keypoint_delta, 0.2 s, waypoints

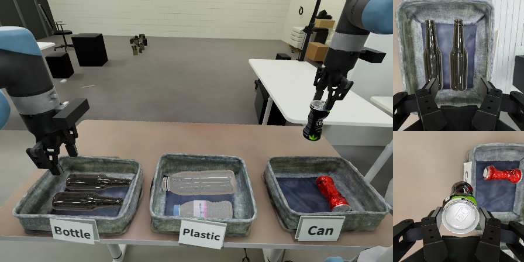R 401 265 565, 0 100 0, 1 0 -100, 51. L -326 359 377, 0 100 0, -1 0 -100, 61. Camera 552, 1 56 83, 100 -2 0

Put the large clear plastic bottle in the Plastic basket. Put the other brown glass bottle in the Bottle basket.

R458505403500501504500501495 L500500500
